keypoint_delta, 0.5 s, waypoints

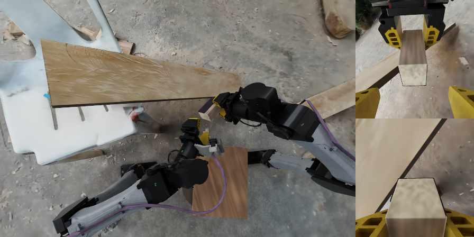R 181 503 106, -52 80 31, 51 58 -63, 38. L 109 468 15, 51 40 76, 50 58 -64, 71. Camera 778, 5 99 10, 100 -5 0

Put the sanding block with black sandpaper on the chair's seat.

R499501501507508492496495506 L529528556504493497510500494
